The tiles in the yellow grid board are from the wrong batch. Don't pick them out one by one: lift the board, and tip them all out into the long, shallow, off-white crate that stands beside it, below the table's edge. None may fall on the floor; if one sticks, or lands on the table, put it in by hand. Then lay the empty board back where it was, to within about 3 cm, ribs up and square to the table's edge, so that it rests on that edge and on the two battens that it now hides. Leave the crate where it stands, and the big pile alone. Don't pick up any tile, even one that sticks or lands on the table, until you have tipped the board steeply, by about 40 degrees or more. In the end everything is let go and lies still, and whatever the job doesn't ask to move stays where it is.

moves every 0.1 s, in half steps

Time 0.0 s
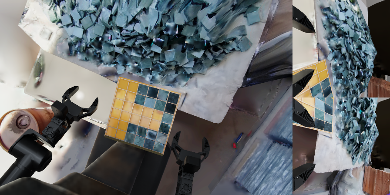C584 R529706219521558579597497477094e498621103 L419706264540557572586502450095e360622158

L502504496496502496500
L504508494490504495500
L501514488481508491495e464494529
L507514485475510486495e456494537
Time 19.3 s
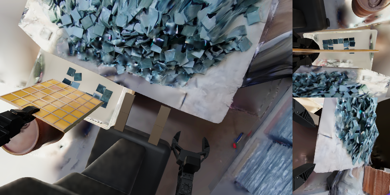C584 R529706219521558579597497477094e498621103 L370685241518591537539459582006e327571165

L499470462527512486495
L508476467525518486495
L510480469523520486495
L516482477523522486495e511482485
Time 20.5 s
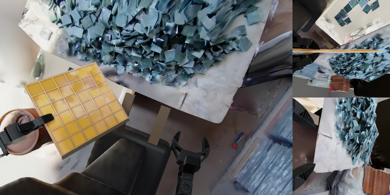C584 R529706219521558579597497477094e498621103 L392679235570560539552420531006e324569174

L562500522511532485495
L566502521507534485495
L568506523505534488495
L570508527505536490495e494548593
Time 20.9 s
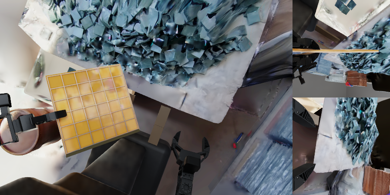C584 R529706219521558579597497477094e498621103 L405681239582553522551415514006e321578191

L570508525503536490495e501546602
L548502521503522492495
L548504521501520492495
L560510520499528492495
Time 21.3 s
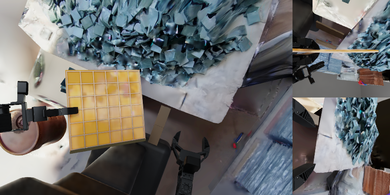C584 R529706219521558579597497477094e498621103 L416684242587549505548413505006e322584208

L546502523504522494495
L533506520506516494495
L533508510501512492495
L553510516503522490495e525594478
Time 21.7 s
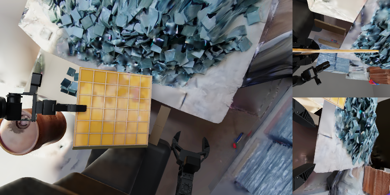C584 R529706219521558579597497477094e498621103 L423687243588547492546412496006e326591218

L545508519503516492495
L550516521507514487495
L553532510509522485495
L552528502503518488495
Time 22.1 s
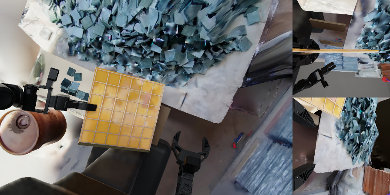C584 R529706219521558579597497477094e498621103 L431693243588542480540410486006e334608217

L551528509505514488495
L548542501507518485495
L546538493505516486495
L540540493503510490495
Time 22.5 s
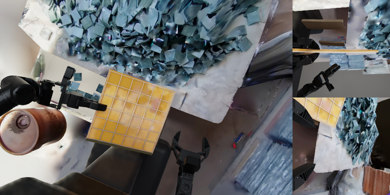C584 R529706219521558579597497477094e498621103 L438703243588538472532408477006e343620219

L536550494503508490495
L528528494501504492495
L520526497
L514542499
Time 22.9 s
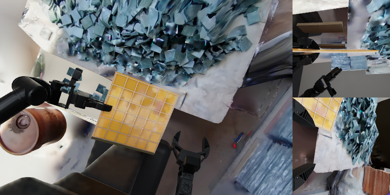C584 R529706219521558579597497477094e498621103 L441712241588536470529408475006e351626220

L514556493500498498495
L506564494502498502495
L500566498502496502514
L494572500502494506500
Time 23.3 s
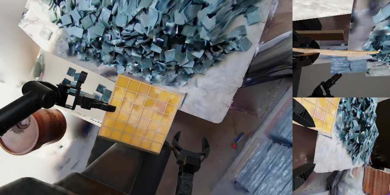C584 R529706219521558579597497477094e498621103 L441724240588537472530408474013e359631220

L496564500502494504500
L504548504502496502496
L506530504
L508522503500498498506
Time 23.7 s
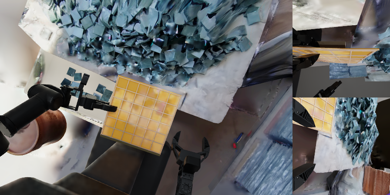C584 R529706219521558579597497477094e498621103 L441733240588539474533409474017e366635220

L506526504502498500506
L506524500
L506514502500498500500
L508512501500498500505
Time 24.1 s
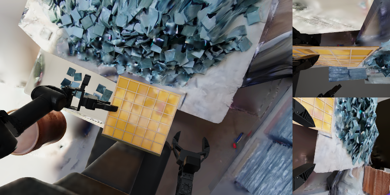C584 R529706219521558579597497477094e498621103 L440739241588541475535410474023e372637221

L508510501502498498505
L508510499
L508510499
L508508501500498500500
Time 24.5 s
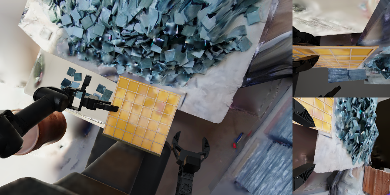C584 R529706219521558579597497477094e498621103 L441741241588541476535410474027e375638222

L508508501
L506504500
L506500500
L506500500
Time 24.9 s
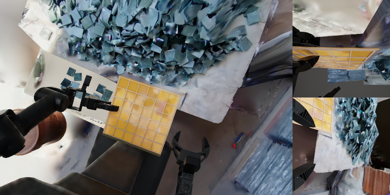C584 R529706219521558579597497477094e498621103 L441742241588541476535410475028e377638222

L506500500
L506500500
L506500500
L506500500
L506500500
L506500500
L506500500
L506500500
L506500500
L506500500
L504500500502500500517
L504498500502500500517
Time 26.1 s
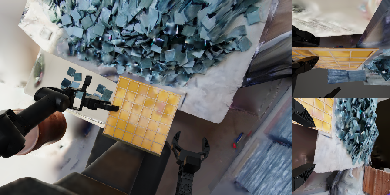C584 R529706219521558579597497477094e498621103 L442742241588541477535410474037e376638222

L494492500500500498514
L482492505500500500506
L465486508
L455478511
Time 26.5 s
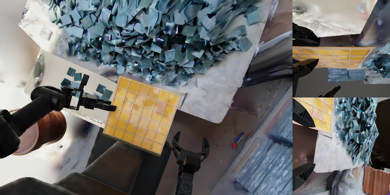C584 R529706219521558579597497477094e498621103 L437740242588541477535410474046e372636222

L445466514498500500508
L447454512498500498508
L447442512500500500514
L451436509500500500510
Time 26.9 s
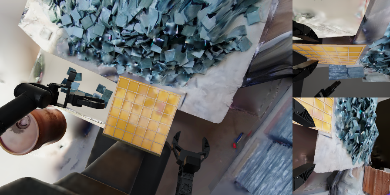C584 R529706219521558579597497477094e498621103 L427732245588541477535410474055e359631221

L466448504500502498510
L480466499500502500506
L492484497
L496494498
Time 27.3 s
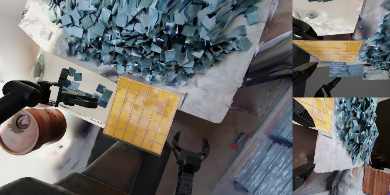C584 R529706219521558579597497477094e498621103 L422724246588541477535410474065e351626221

L502498496
L502498496
hold
hold
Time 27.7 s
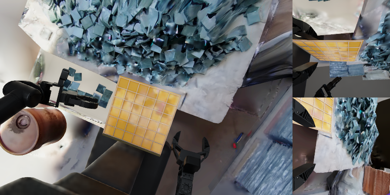C584 R529706219521558579597497477094e498621103 L422724246588541476535410474065e351626220

hold
hold
hold
hold
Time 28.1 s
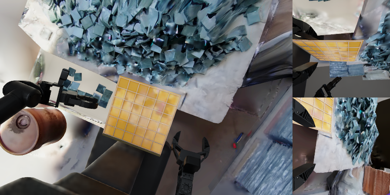C584 R529706219521558579597497477094e498621103 L422724246588541476535410474065e351626220

hold
hold
hold
hold
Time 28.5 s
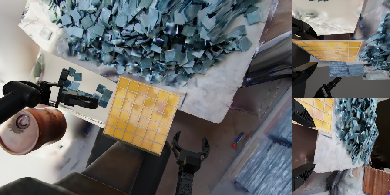C584 R529706219521558579597497477094e498621103 L422724246588541476535410474065e351626220

hold
hold
hold
hold
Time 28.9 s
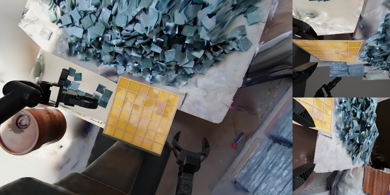C584 R529706219521558579597497477094e498621103 L422724246588541476535410474065e351626220

done
